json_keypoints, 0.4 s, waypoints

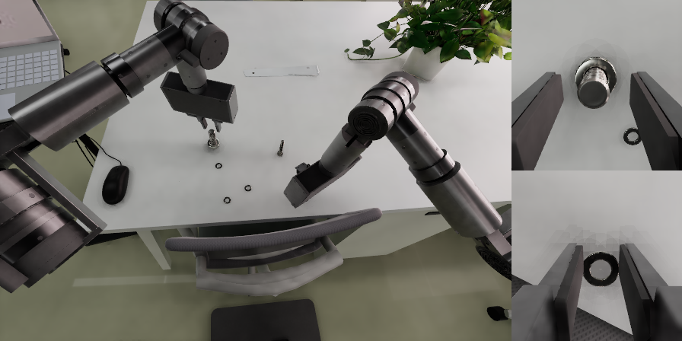R 450 -77 33, 10 6 -99, 50 -87 0, 18. L 648 151 85, 19 -8 -98, -35 -94 1, 32. Camera 207 97 560, 52 -9 -85, -10 -99 5
{"right": {"points": [437.9, -83.6, 152.0, 441.0, -60.1, 32.8, 459.9, -93.0, 32.9]}, "left": {"points": [624.9, 160.3, 202.3, 638.6, 126.7, 84.9, 656.8, 175.6, 84.7]}}

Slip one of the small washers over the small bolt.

{"right": {"points": [539.4, -77.0, 187.4, 549.5, -49.0, 69.8, 567.2, -79.1, 69.4]}, "left": {"points": [624.9, 160.0, 202.2, 638.6, 126.7, 84.9, 656.7, 175.1, 84.6]}}
